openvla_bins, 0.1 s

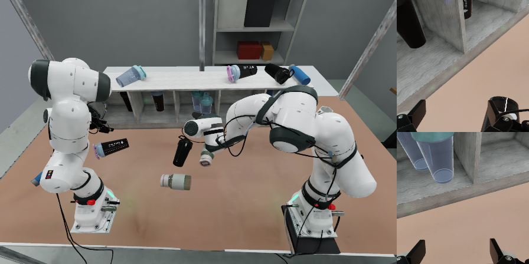R 40 -5 1191, 22 3 97, 95 20 -22, 89. L -565 -36 1214, 46 11 88, 71 54 -44, 87. Camera 967, -1 -71 -70

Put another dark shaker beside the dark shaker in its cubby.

129 135 122 117 127 130 255 130 134 124 118 126 139 252
